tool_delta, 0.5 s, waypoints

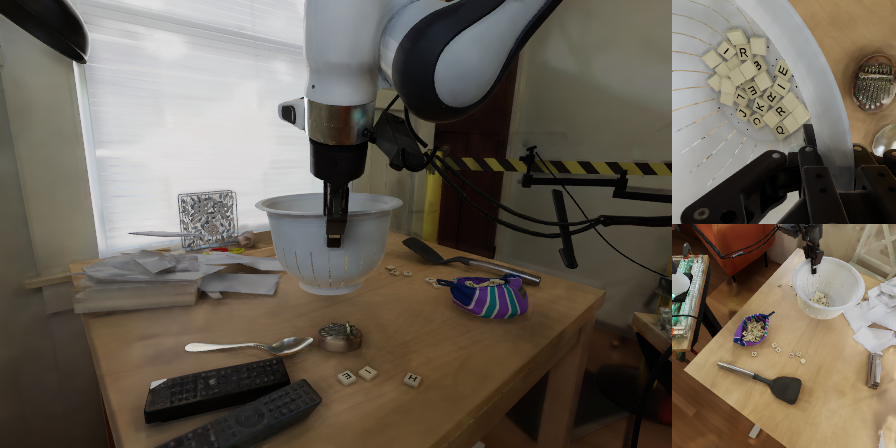R -1 150 532, -2 92 38, 4 38 -92, 14. Camera 319, 0 24 97, 100 -2 0

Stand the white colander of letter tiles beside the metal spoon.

R435529502501503503486
